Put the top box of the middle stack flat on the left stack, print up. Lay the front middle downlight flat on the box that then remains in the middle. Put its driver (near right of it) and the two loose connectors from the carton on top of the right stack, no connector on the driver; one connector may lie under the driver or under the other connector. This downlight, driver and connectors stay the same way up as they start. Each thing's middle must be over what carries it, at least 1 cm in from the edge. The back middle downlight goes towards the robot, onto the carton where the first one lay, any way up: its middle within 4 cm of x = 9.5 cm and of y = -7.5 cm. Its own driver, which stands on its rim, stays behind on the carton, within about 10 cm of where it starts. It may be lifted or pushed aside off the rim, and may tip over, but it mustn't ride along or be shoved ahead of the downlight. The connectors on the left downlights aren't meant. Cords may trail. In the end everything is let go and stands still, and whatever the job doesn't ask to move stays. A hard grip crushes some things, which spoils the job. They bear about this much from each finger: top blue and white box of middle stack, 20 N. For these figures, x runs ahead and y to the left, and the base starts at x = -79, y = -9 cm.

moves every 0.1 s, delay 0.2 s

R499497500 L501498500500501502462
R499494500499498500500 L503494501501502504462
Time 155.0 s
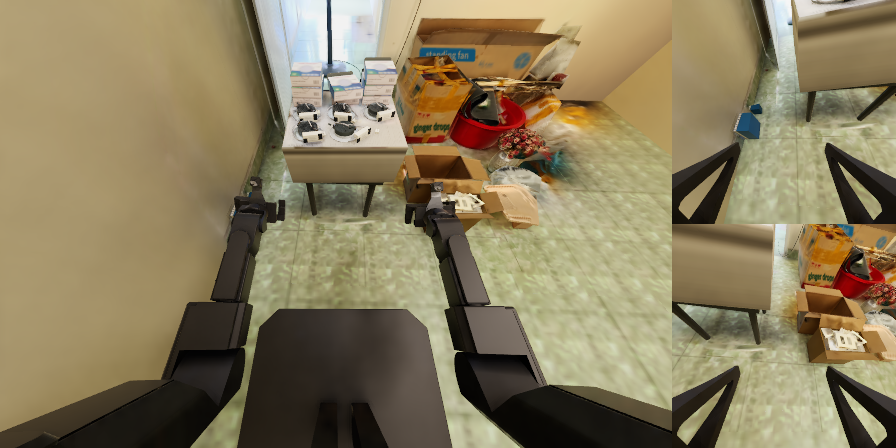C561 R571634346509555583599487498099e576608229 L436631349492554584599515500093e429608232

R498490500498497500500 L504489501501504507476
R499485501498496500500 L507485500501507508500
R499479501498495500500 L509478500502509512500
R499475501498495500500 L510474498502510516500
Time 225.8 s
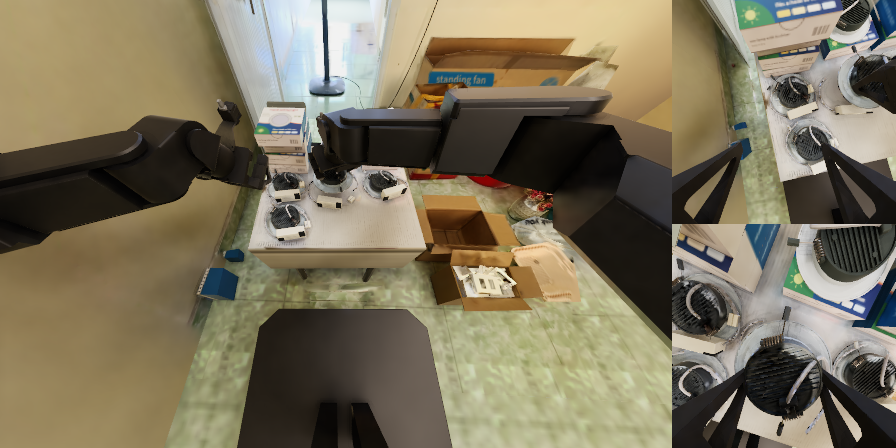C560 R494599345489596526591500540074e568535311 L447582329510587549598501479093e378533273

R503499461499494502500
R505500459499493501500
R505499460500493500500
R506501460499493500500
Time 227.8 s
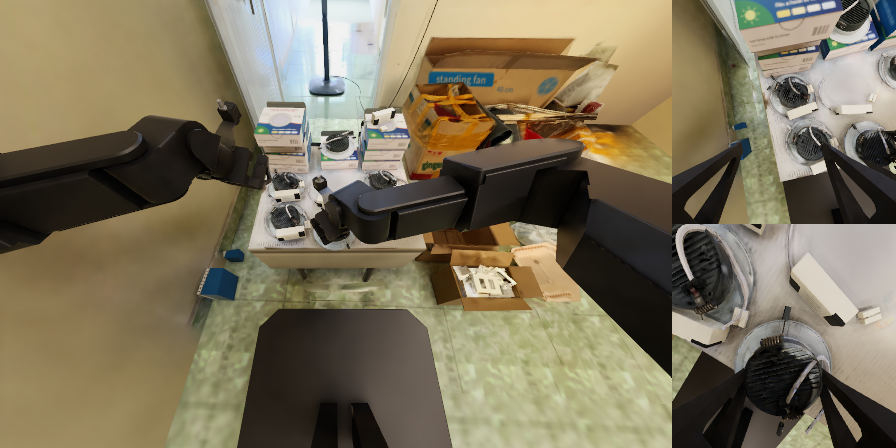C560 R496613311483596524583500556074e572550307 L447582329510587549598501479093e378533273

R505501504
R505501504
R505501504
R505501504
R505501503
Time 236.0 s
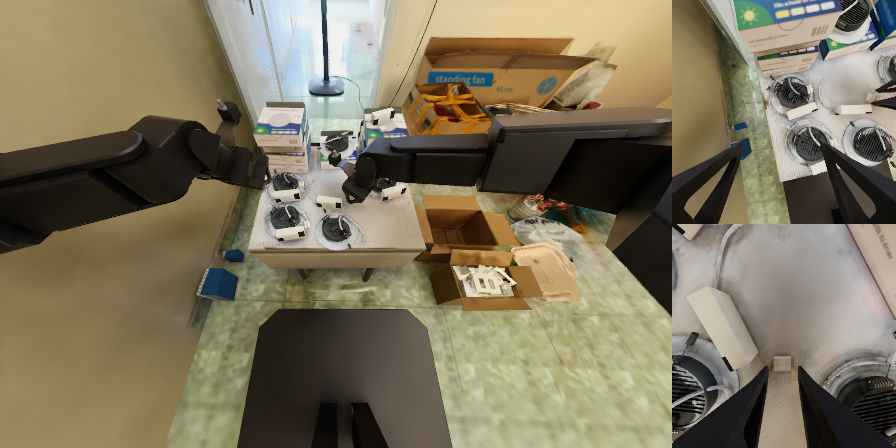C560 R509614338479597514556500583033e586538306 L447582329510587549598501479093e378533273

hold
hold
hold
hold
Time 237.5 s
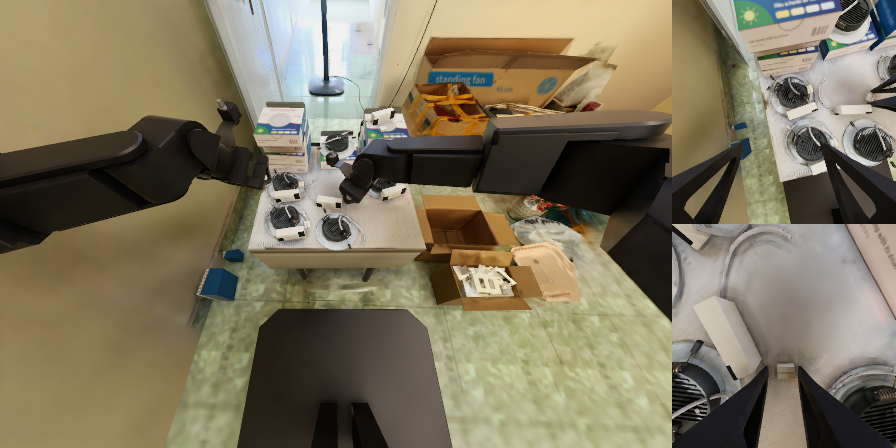C560 R507615339477596514556501583033e585539306 L447582329510587549598501479093e378533273

R504508499
R503507499
R502505499
R501502500
R501502500
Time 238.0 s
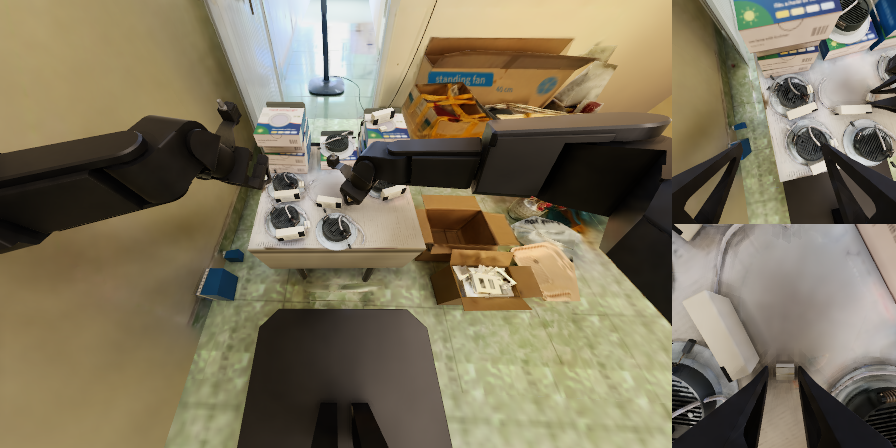C560 R507617338478597514556501583033e585540306 L447582329510587549598501479093e378533273

R501501500500500499495
R501499500500500499495
R500499499500499500492
R500499499500499500492
R500499498500499500492
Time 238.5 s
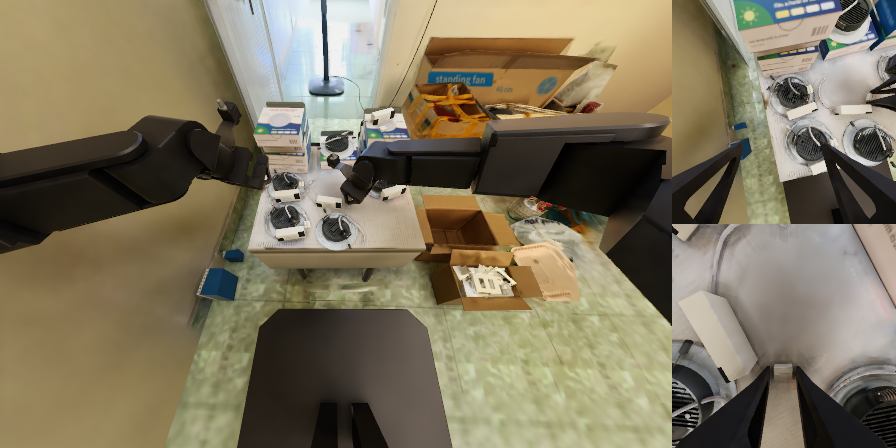C560 R508617339478597515556500583027e585540306 L447582329510587549598501479093e378533273

R500499499500500500492
R500499498500500500492
R500499498500499500492
R500499499500500500494
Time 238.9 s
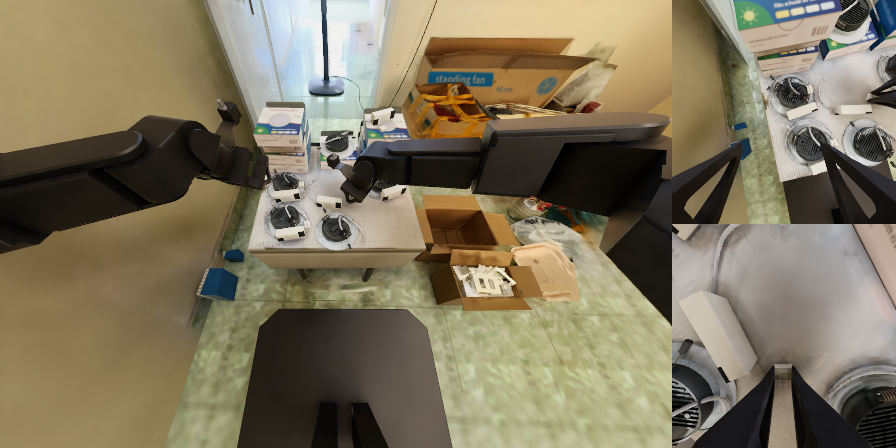C560 R508617339478597514556500583015e585540306 L447582329510587549598501479093e378533273

R501500500500500500495
R500488500500500500495
R501477500500500500506
R503459507501501501500
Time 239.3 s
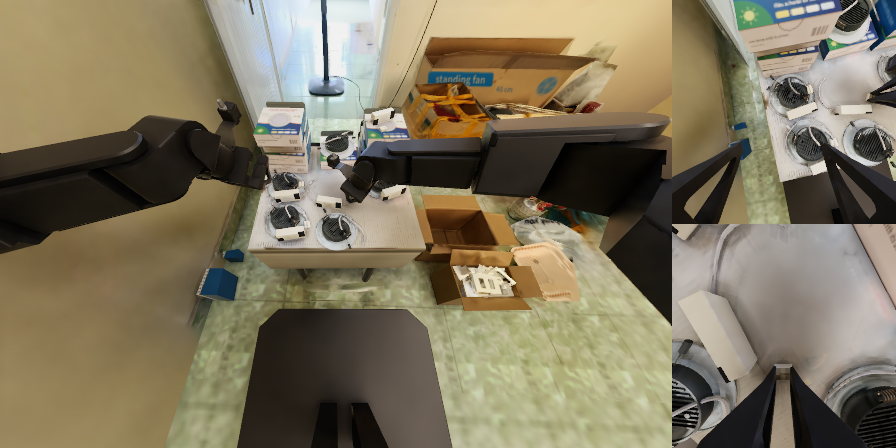C560 R508616338480597513556500583015e585538306 L447582329510587549598501479093e378533273

R508444518502504501500
R519441535503509502500
R524446542503511502500e519478495
R529453545502513501500e516482495
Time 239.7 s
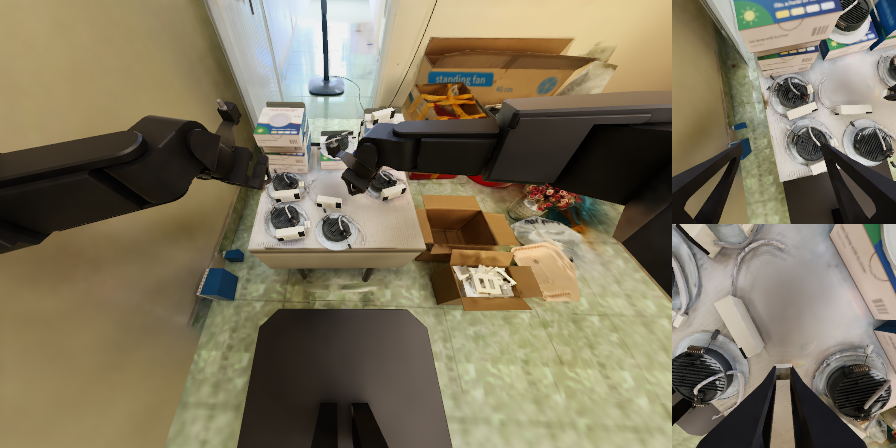C560 R510602341480597513558501581015e588532306 L447582329510587549598501479093e378533273

R530455547502515502500
R529460545503514502500
R527467541503512502500
R526475536501511501500
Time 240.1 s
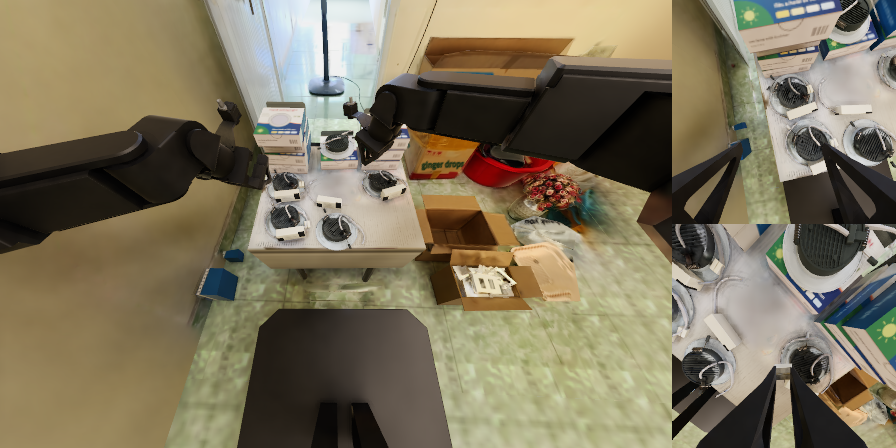C560 R520587357483597517571500571015e591525305 L447582329510587549598501479093e378533273

R519481526502508501500
R519483529503509502500
R521487532502510502500
R527488539501513501500e495489502
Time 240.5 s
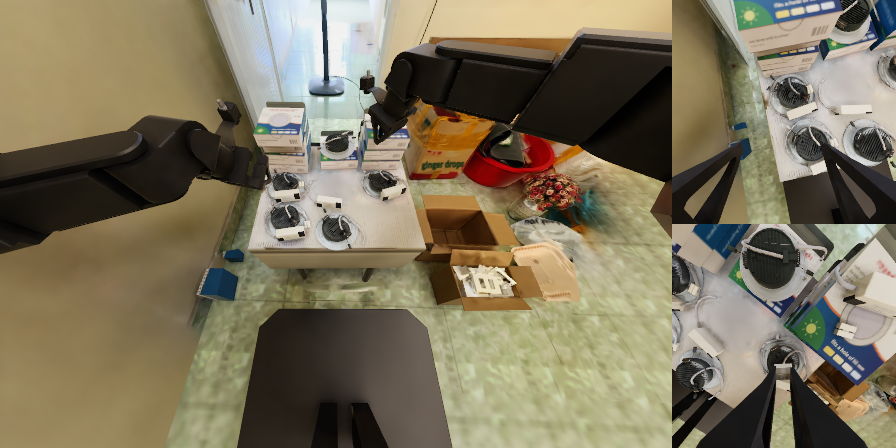C560 R527583365485597519577500564015e592521305 L447582329510587549598501479093e378533273

R519487529501509501500e495488502
R515488529502508500500
R515495529501508501500
R519497532501510501500
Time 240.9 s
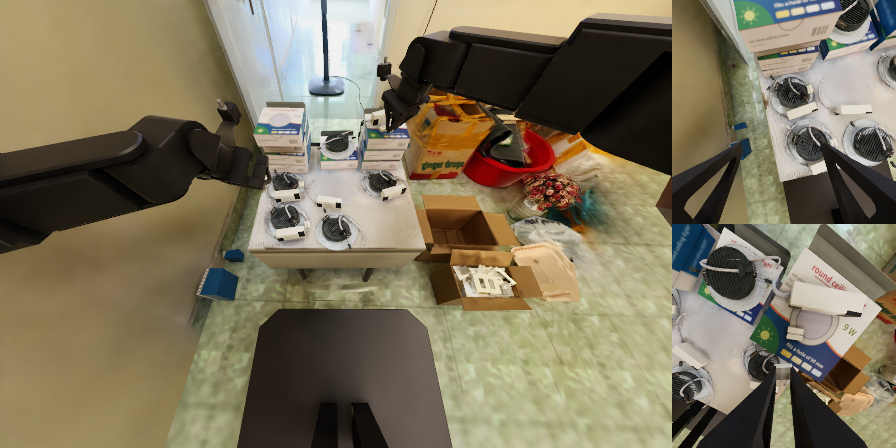C560 R535581374487597520584500555015e590520306 L447582329510587549598501479093e378533273

R517497524501509501500
R513499519501507501500
R507502516501505501500
R506503515501505501500
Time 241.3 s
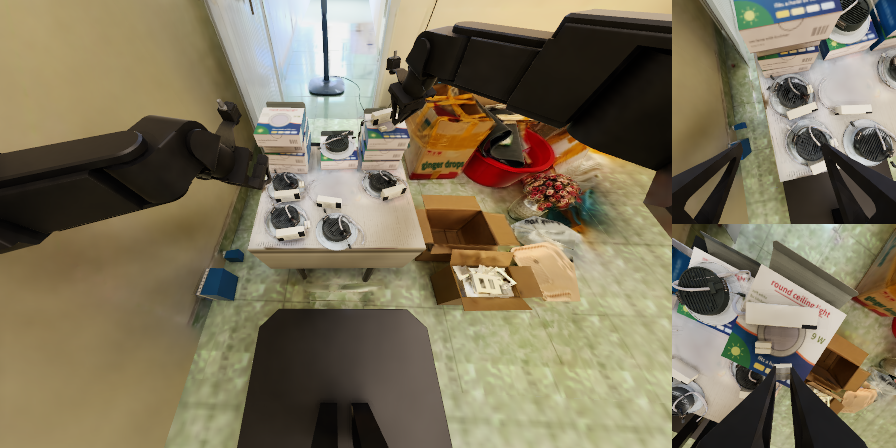C560 R541582383489597522589499546015e587520307 L447582329510587549598501479093e378533273

R505502511500504501500
R504506506
R501508503
R499511501
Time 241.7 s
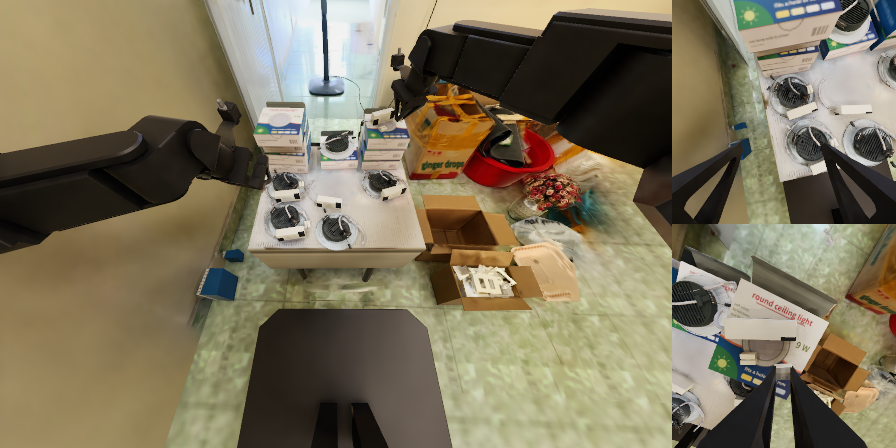C560 R544583388490597524591499542015e584520308 L447582329510587549598501479093e378533273

R498510501
R499509501
R500509501
R500508501
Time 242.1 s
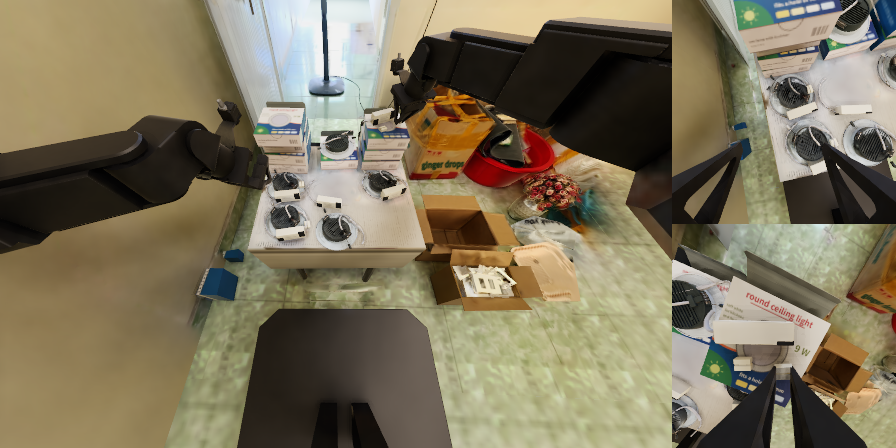C560 R543586388490597523591499542015e584522308 L447582329510587549598501479093e378533273

R499505500
R498502500
R498501501
R498501501
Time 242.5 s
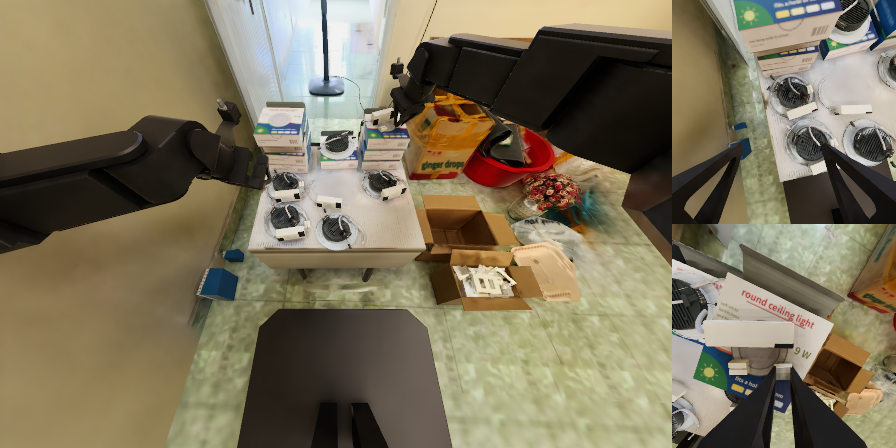C560 R544587388490597523591500542015e583522309 L447582329510587549598501479093e378533273

R498501501
hold
hold
hold
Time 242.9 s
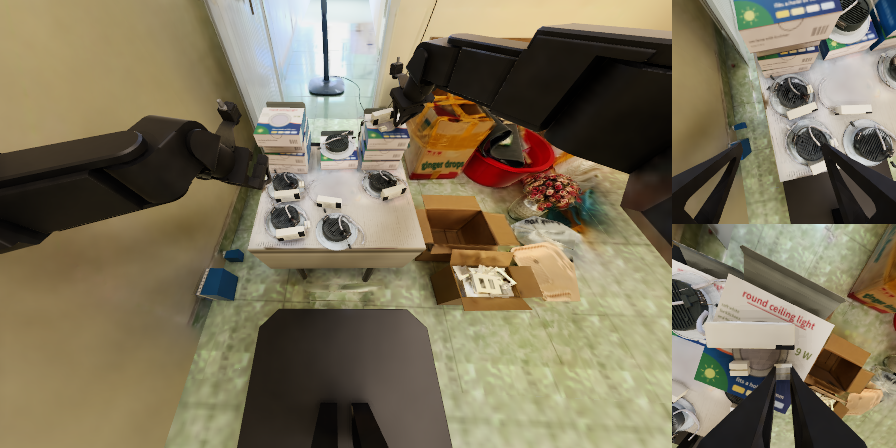C560 R544588388490597523591500542015e583523309 L447582329510587549598501479093e378533273

R500500500500500500519
R500500500500500500519
R501489496500500500513
R503478492
R511472485
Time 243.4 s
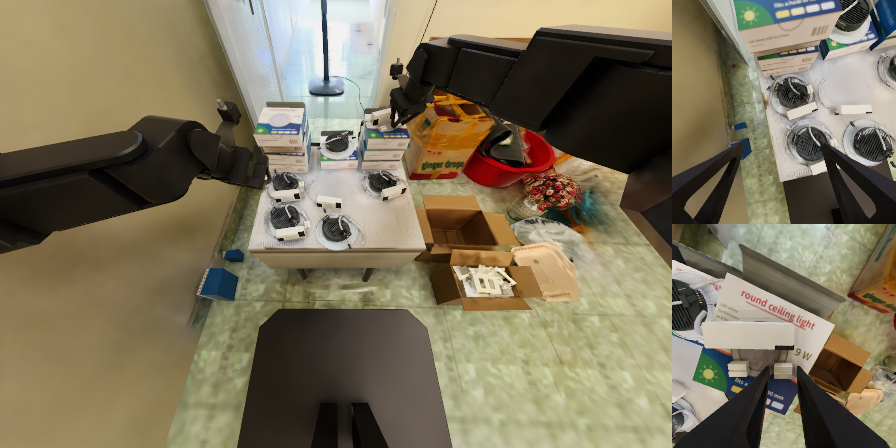C560 R544588388490597522591500541032e585522308 L447582329510587549598501479093e378533272

R524467482503499501500
R528469482
R525479481
R518486482
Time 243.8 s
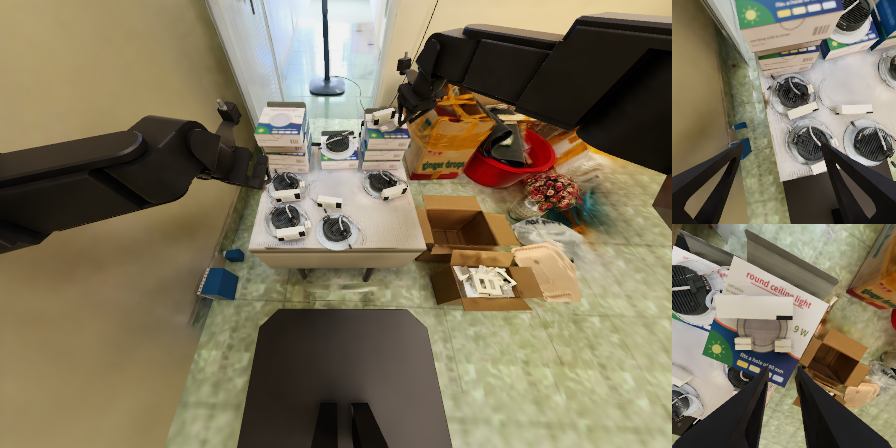C560 R551581380491597522591499542032e595519303 L447582329510587549598501479093e378533273

R517489483
R516489487
R514490490
R509490494
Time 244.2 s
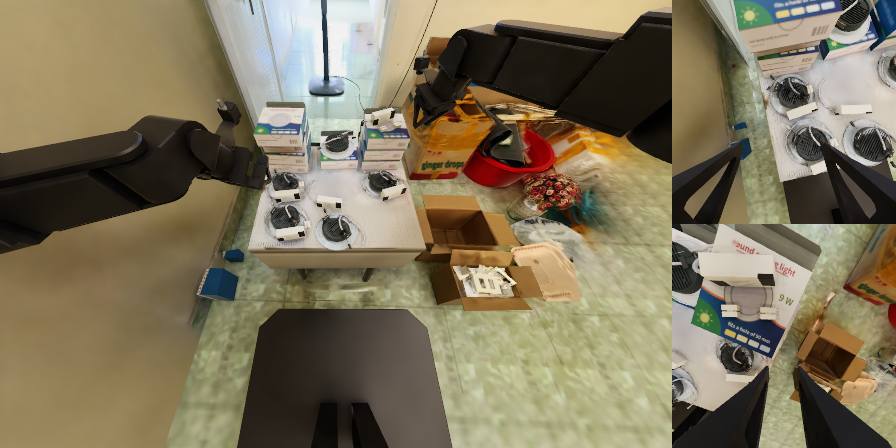C560 R556580374490597522590499543032e602518299 L447582329510587549598501479093e378533273

R508490495e509489493
R508490495e509488493
R513490495
R513493495
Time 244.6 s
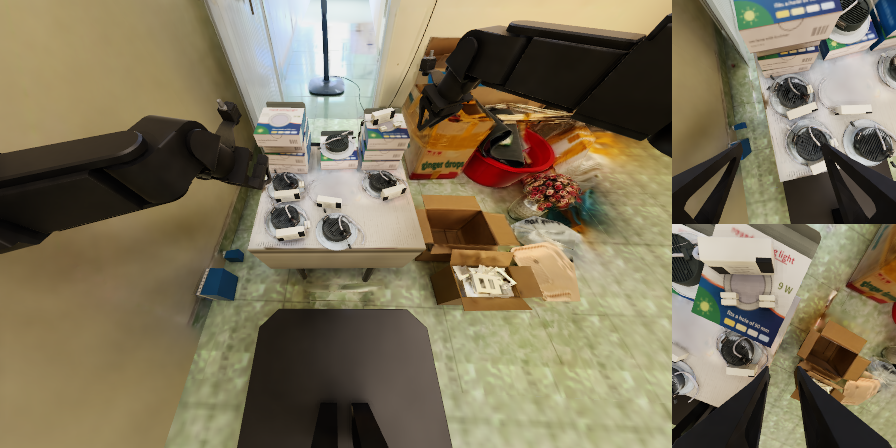C560 R558579372489597522590500543032e606517297 L447582329510587549598501479093e378533273

R512494494
R511494494
R509494496
R506494498
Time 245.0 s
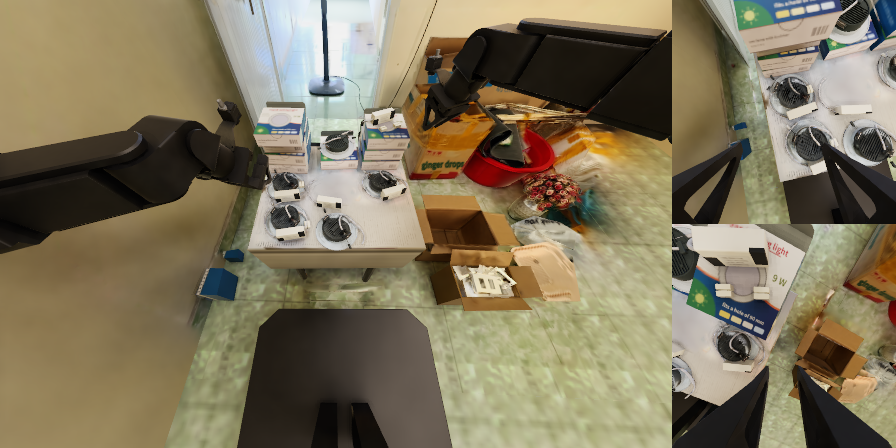C560 R560578370489597523590500543032e608516295 L447582329510587549598501479093e378533273

R505494499
R505494499
R505494499
R505494500
R504495500
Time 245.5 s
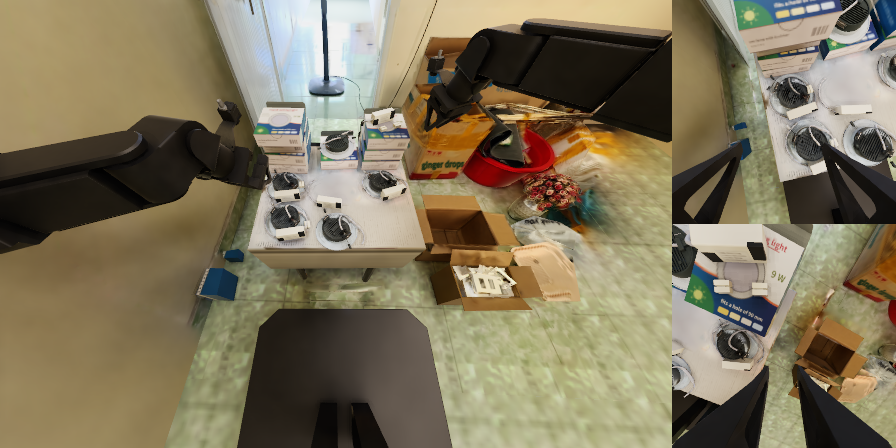C560 R561578369489597523590500543032e609516295 L447582329510587549598501479093e378533273

R502497500
hold
hold
hold
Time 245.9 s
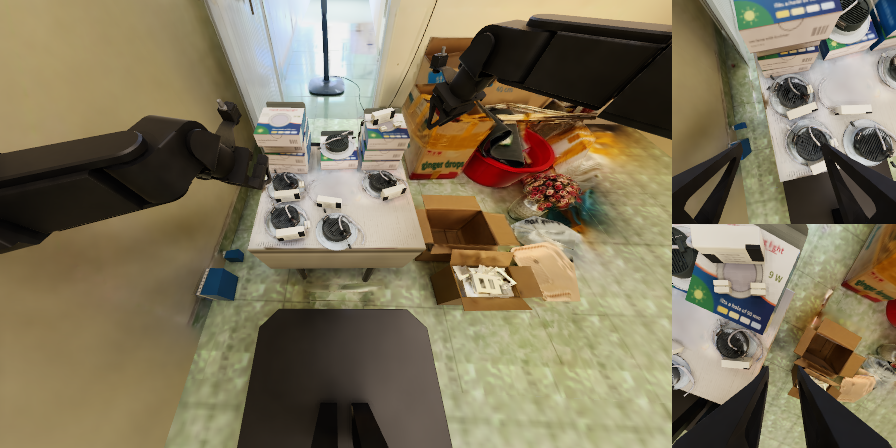C560 R562577369489597523590500543032e609515294 L447582329510587549598501479093e378533273

hold
hold
hold
hold
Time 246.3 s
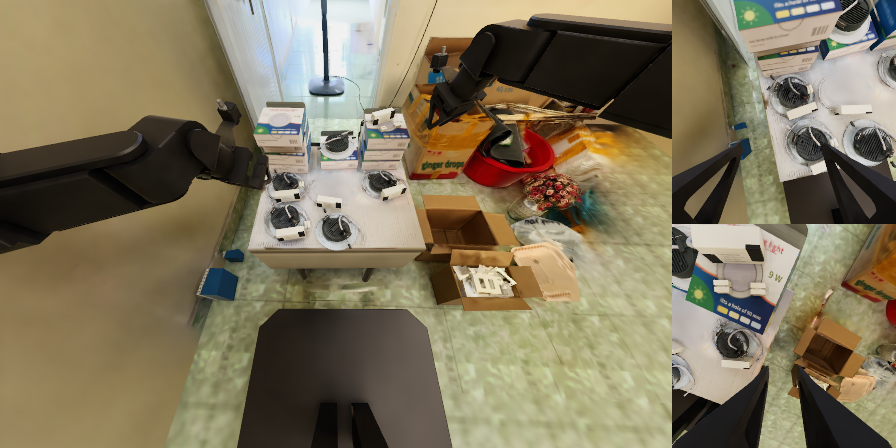C560 R562577369489597523590500543032e609515294 L447582329510587549598501479093e378533273

hold
hold
hold
hold
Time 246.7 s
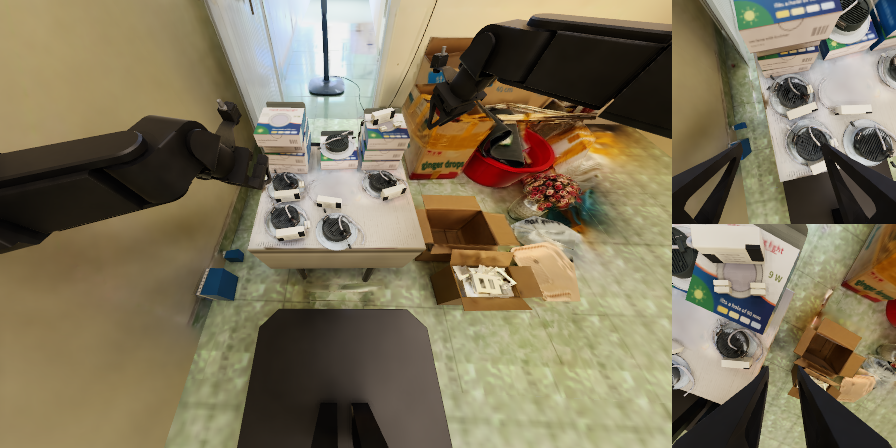C560 R562577369489597523590500543032e609515294 L447582329510587549598501479093e378533273

hold
hold
hold
hold
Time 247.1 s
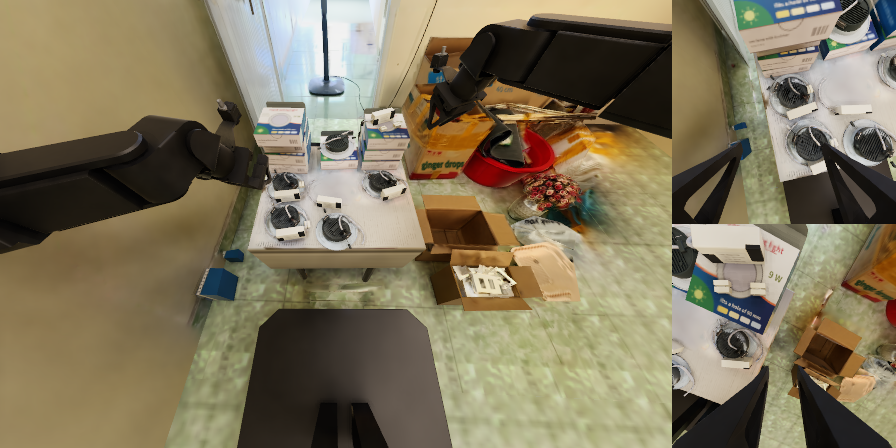C560 R562577369489597523590500543032e609515294 L447582329510587549598501479093e378533273

done
